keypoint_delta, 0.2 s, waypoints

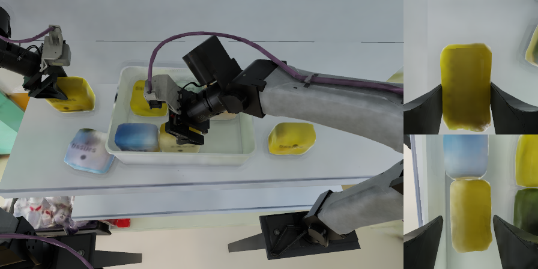R -28 495 274, -68 73 3, -1 -5 100, 64. L -336 507 398, 61 78 17, 13 11 -98, 53. Camera 618, 5 88 47, 100 -5 0

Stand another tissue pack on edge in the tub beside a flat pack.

R510494492497498500497497500 L522409481492503542497487513
